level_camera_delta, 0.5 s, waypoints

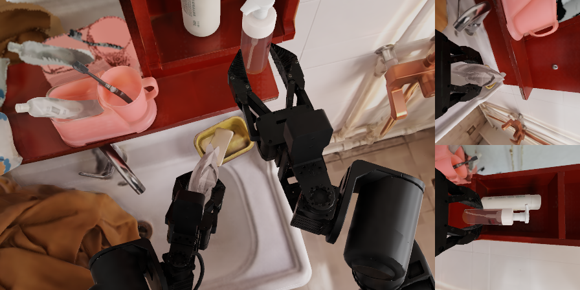R 56 640 358, -27 10 96, 96 0 27, 42. L -30 962 248, 15 55 82, 98 2 -19, 39. Camera 902, 0 95 31, 100 0 0

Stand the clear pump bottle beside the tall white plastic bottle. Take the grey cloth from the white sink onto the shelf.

R492502567501503500489 L507398544508481497489
